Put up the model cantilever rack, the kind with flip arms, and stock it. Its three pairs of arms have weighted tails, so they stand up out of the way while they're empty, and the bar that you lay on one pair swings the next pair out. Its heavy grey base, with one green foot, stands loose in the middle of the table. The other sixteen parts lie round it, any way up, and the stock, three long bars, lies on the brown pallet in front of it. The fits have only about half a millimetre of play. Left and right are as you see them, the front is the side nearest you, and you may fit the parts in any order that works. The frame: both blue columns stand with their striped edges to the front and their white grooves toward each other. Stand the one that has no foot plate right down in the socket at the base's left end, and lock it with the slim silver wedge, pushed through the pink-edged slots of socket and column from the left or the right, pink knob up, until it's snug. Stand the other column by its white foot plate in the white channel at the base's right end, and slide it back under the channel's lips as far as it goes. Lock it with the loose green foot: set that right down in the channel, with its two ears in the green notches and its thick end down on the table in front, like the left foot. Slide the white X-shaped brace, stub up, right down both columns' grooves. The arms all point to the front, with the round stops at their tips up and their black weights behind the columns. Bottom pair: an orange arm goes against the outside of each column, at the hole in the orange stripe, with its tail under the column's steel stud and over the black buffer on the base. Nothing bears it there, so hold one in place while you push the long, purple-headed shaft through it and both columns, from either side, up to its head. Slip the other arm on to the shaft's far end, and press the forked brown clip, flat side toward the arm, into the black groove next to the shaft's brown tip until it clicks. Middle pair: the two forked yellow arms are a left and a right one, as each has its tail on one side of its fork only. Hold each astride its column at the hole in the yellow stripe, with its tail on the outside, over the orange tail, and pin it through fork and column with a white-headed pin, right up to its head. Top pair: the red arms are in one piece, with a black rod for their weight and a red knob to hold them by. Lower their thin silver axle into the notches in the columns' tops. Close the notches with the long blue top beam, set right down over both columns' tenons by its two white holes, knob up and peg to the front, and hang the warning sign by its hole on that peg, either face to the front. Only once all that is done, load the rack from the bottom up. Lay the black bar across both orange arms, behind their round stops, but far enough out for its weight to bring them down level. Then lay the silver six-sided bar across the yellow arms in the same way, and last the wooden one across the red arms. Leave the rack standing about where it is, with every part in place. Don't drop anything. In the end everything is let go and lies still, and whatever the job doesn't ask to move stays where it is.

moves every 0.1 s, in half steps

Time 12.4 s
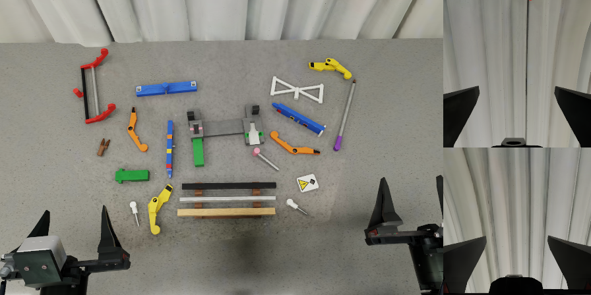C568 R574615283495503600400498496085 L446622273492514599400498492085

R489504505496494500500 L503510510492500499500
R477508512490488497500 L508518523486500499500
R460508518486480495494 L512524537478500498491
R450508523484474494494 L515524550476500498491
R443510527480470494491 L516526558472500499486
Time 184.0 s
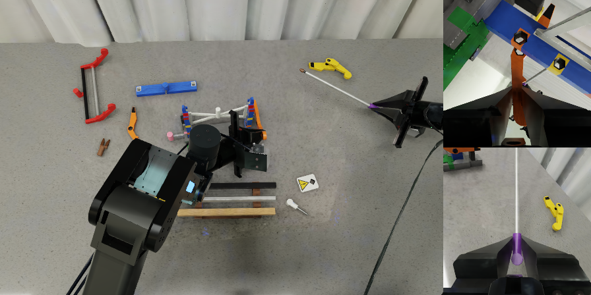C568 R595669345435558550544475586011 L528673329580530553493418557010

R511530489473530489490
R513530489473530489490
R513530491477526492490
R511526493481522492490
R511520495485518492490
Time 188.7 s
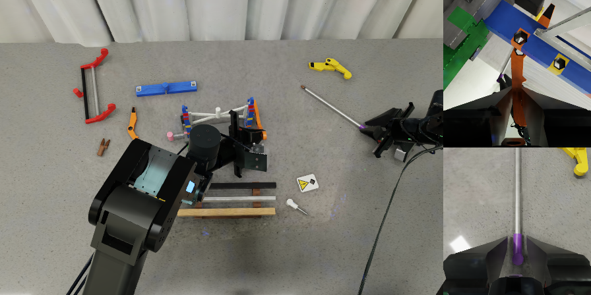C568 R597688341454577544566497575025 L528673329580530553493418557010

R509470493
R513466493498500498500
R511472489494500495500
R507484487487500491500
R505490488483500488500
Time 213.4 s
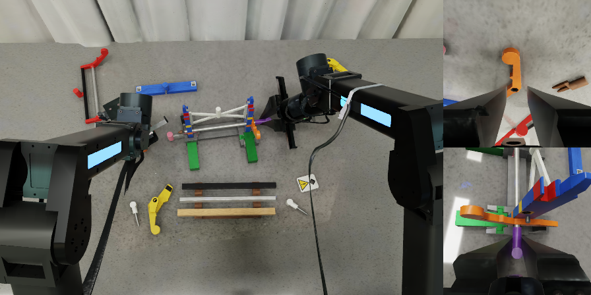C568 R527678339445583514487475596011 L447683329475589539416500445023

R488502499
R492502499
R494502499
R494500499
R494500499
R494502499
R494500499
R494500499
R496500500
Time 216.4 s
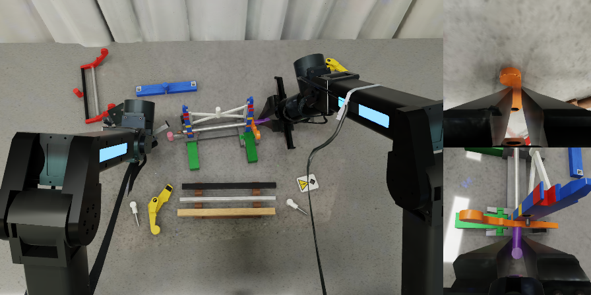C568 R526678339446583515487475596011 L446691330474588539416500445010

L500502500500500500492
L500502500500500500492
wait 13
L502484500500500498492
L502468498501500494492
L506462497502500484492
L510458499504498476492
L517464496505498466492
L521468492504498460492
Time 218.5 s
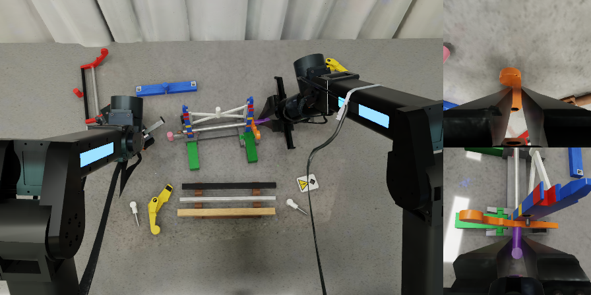C568 R526678339446583515487475596011 L448686328488591540418514445010

L523470494504498456492
L525470494506498454492
L527472495506500454492
L526472499508500455492
L526470499508500455492
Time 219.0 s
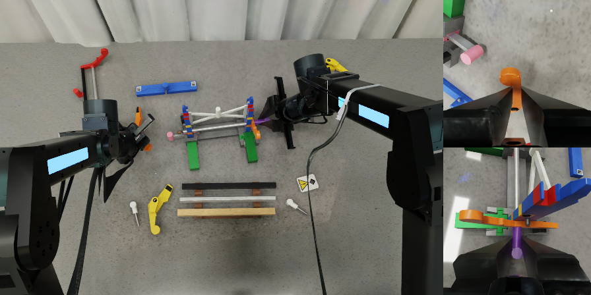C568 R526678339446583515487475596011 L453682326519589542429542444010

L526470499508498455492
L526470499508498455492
L526470499508500455492
L526470499509500453492
L526472497509500453492
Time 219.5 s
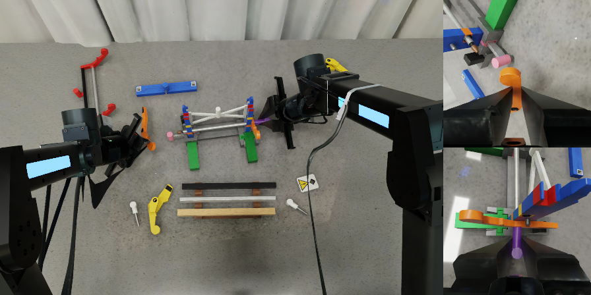C568 R526678339446583515487475596011 L457679325544577546447564444010

L529476495506500454492
L529478495506500454492
L529476495507502452492
L527478493507502452492
L527476493506500454492
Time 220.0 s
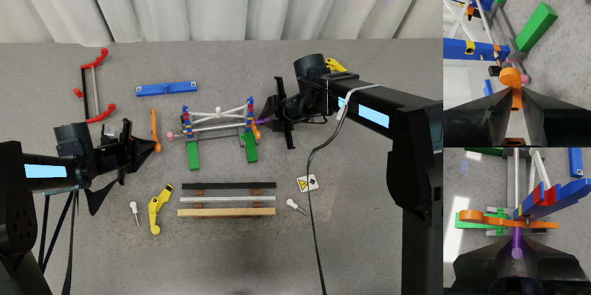C568 R526678339446583515487475596011 L463676322568553550476581446010

L529476493506500454492
L528476497508502459492
L524478496507502465492
L520480498505502472492
L516482498504504482492
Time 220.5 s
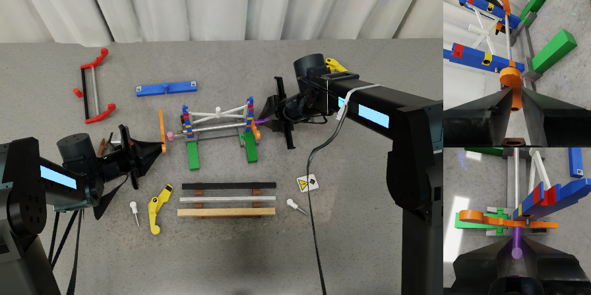C568 R526678339446583515487475596011 L468674321578533553499586448010

L516484498503504486492
L520488496503504486492
L522490496504504484492
L520490496503504486492
L512488497503504492492
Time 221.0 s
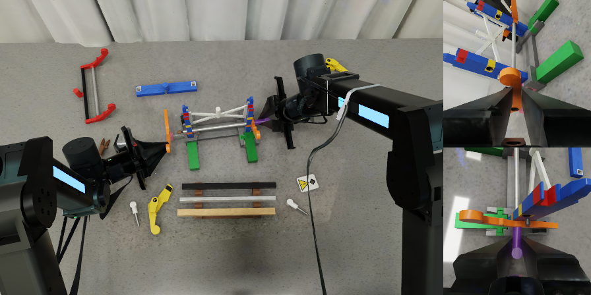C568 R526678339446583515487475596011 L471674321581525553507586449010

L508488497
L506490497
L506490497
L506490497
L506490497
L504490498
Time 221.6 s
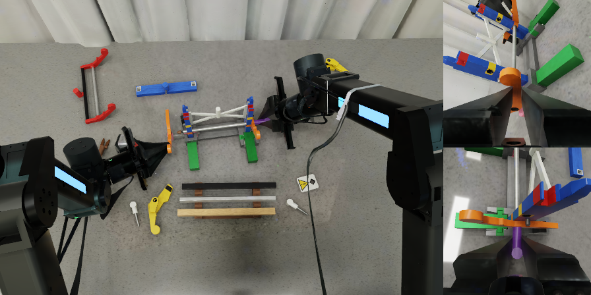C568 R526678339446583515487475596011 L472674321582524552507586449010

L502492500
L502494502
hold
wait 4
L508500501
L518500500500498500492
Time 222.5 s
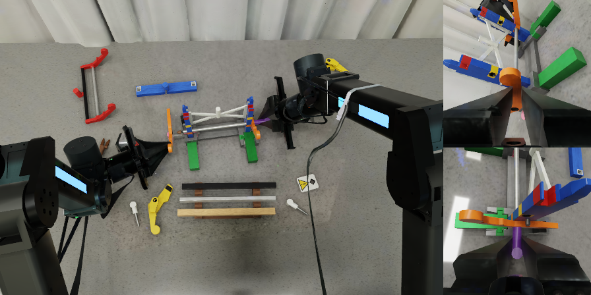C568 R526678339446583515487475596011 L473673321582524552507586450010

L520500500
L514504501
L508504505
L508504503
L512504501
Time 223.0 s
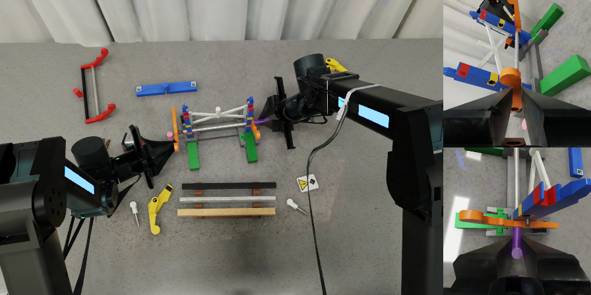C568 R526678339446583515487475596011 L476673322582524553507586449010

L514504499
L514502499
L514502499
L514502499
L514500499
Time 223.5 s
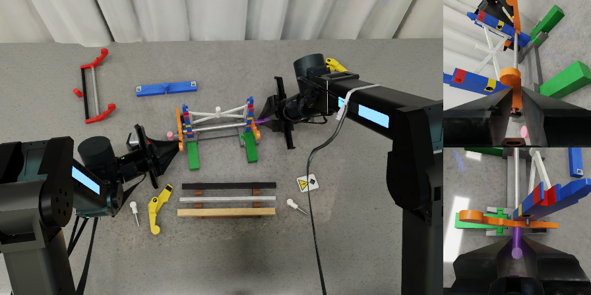C568 R526678339446583515487475596011 L479673322581525553508585449010

L512500501
L512500501498502498492
L510498501492500497492
L512496501488502497492
L512498503490502499492
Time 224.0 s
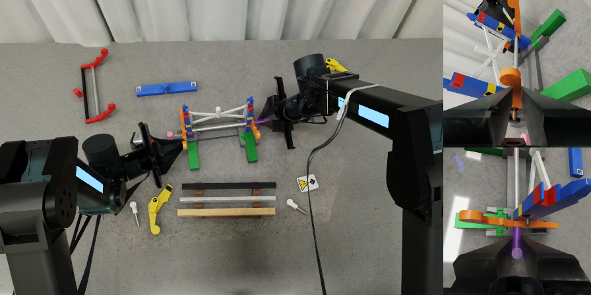C568 R526678339446583515487475596011 L481672322582526551508583445010

L510500503494502499492
L508502503
hold
hold
hold
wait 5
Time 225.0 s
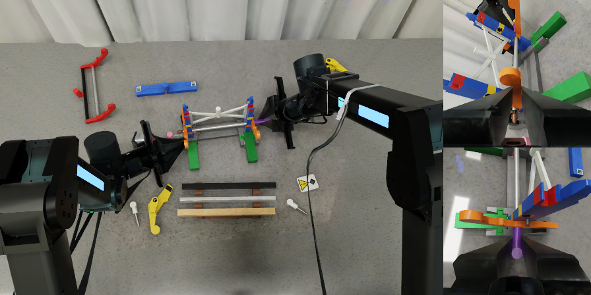C568 R526678339447583515487475596011 L482672323582527550508582443010

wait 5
L500500500
L500500500500500500514
L500500500500500500514
L496500500500500500511
L488502499
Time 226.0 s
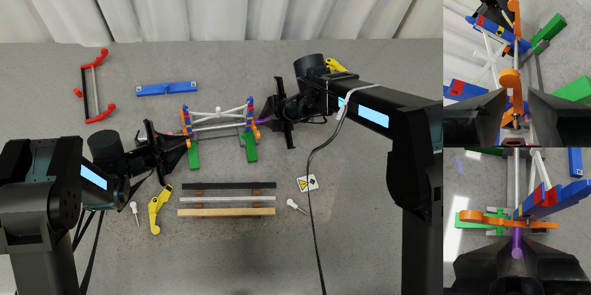C568 R526678339447583515487474596011 L483672323582526550508582444022

L488502499
L492502497
L496502498
hold
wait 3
L485496490
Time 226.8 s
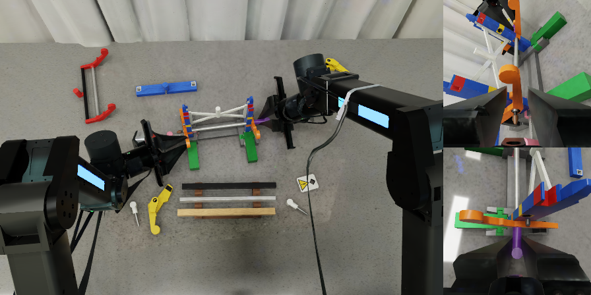C568 R526678339446583515487474596011 L482672323582527550508582443023

L470490481
L470486483504500504500
L479486486509502511500
L487492489516502520500
L487498493521502528500
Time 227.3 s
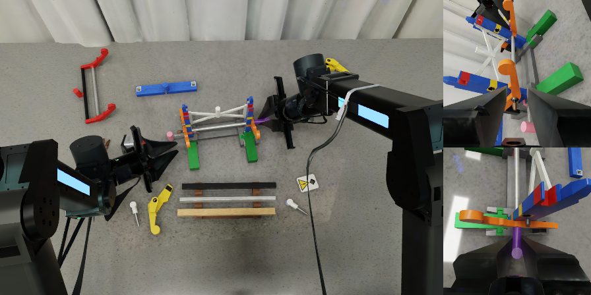C568 R526678339446583515487474596011 L476671318581530551501585448023

L482500498525502535500
L476502500527502537500
L472506501526502539500
L472506501526502539500
L470504503526502539500
